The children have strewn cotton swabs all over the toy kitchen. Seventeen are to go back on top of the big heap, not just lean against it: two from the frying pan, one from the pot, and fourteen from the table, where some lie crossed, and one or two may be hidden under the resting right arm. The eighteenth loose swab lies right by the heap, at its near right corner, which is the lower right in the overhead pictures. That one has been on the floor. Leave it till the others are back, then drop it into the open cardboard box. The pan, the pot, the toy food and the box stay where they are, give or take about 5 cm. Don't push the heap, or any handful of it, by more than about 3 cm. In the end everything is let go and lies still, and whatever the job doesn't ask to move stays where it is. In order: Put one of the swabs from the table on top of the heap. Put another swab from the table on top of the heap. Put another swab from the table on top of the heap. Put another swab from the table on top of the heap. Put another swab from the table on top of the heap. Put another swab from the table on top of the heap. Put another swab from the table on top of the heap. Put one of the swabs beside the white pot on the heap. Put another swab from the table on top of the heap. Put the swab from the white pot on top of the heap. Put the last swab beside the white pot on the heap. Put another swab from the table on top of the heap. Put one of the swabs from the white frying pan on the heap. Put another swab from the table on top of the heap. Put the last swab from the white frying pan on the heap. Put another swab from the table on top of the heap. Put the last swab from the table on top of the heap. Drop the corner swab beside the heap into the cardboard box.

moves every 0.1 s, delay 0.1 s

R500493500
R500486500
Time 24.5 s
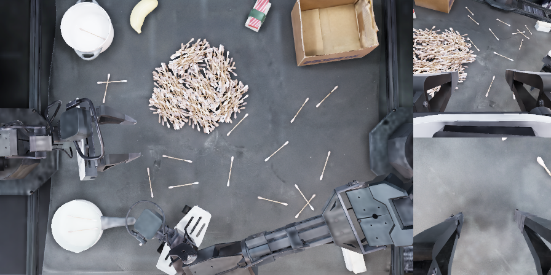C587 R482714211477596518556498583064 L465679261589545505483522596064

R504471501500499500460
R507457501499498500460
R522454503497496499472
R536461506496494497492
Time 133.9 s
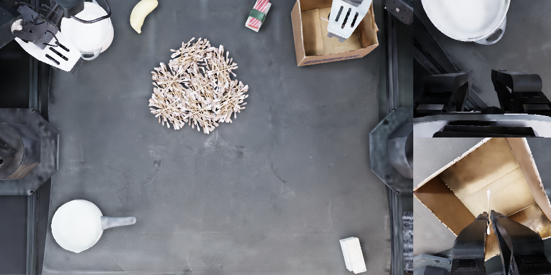C587 R570695323502600499542500591001 L421692304499600499418500557025

R502531504
R502518503
R503509503
R503503503
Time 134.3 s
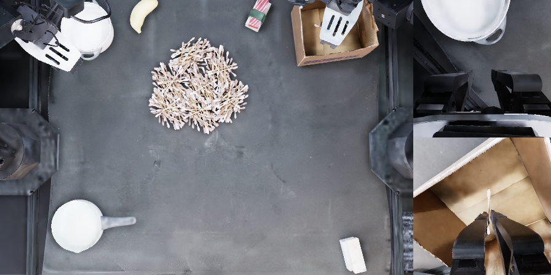C587 R570705324502600499542500591001 L421692304499600499418500557025

R503501503
R502500503
R503500503
R503499503
R502499502
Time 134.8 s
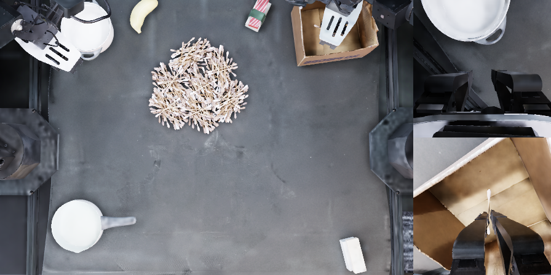C587 R570705324501600499542500591001 L421692304499600499418500557025

hold
hold
hold
R500499501500501500524
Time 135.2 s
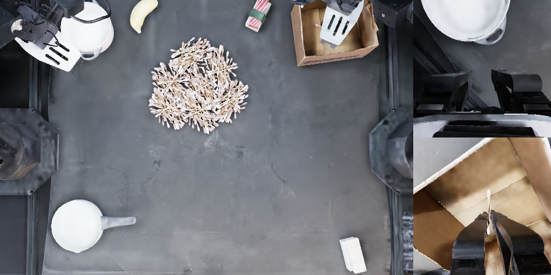C587 R571705324501600499543500590001 L421692304499600499418500557025

R500498500500500500524
R500496500500500500517
R500494501
R499480501
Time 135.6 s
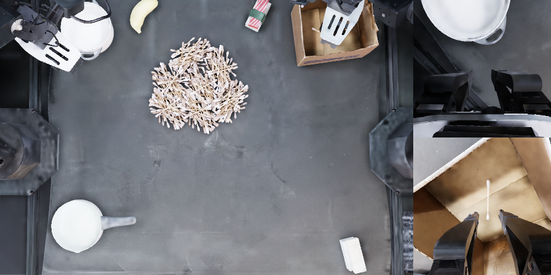C587 R571705324502600499543501590024 L421692304499600499418500557025

R499465503
R497448505
R497439505
R496444503503500501500
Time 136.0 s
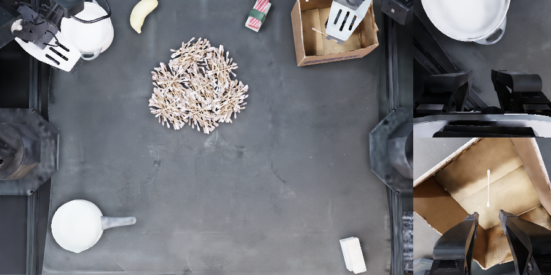C587 R572695323503600497544501590024 L421692304499600499418500557025

R496453500503499501500
R493470485502497501500
R490482471502494502500
R485490449502491502500
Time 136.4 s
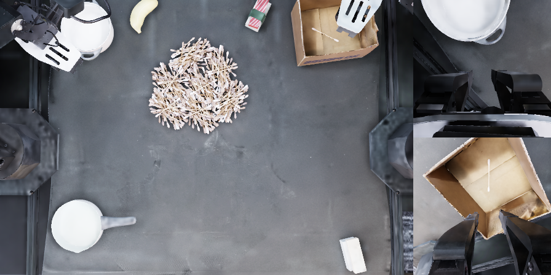C587 R571683321502600498543501590024 L421692304499600499418500557025

R484495433501489501500
R483497428501488501500
R484499429501488500500
R489502445500490500500
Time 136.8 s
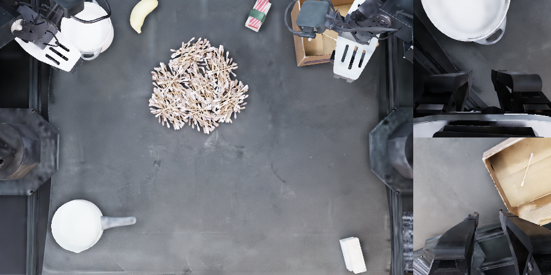C587 R567681299502600500533500594024 L421692304499600499418500557025

R493503460500492500500
R496502479500496500500
R498501490
R499501496
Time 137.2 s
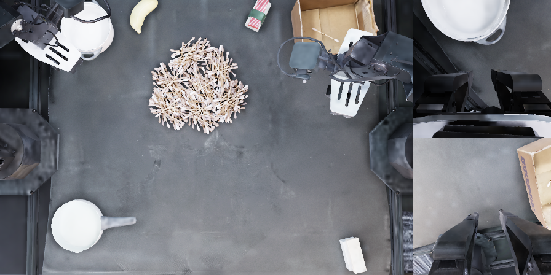C587 R564681286502600500526500597024 L421692304499600499418500557025

R499500498
R498500498
R498500498
R498499499
hold
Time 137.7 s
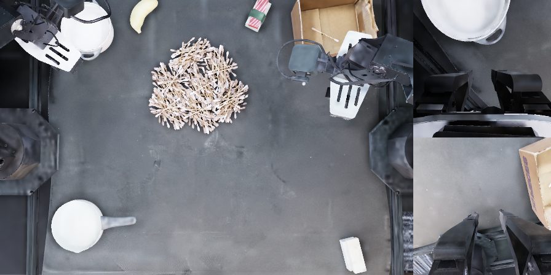C587 R564682285502600500525500597024 L421692304499600499418500557025

hold
hold
hold
hold
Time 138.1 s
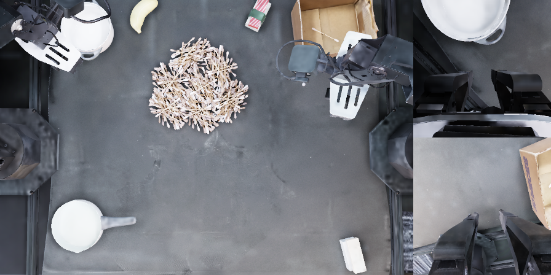C587 R564682285502600500525500597024 L421692304499600499418500557025

hold
hold
hold
hold
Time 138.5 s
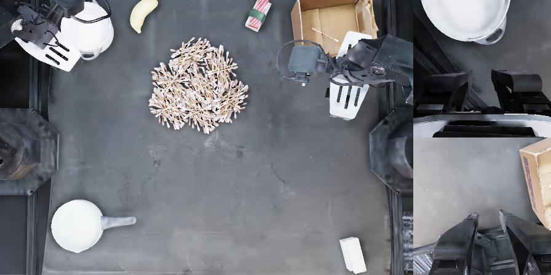C587 R564682285502600500525500597024 L421692304499600499418500557025

hold
hold
hold
hold
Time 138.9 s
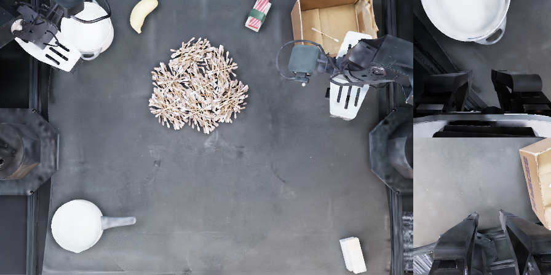C587 R564682285502600500525500597024 L421692304499600499418500557025

done
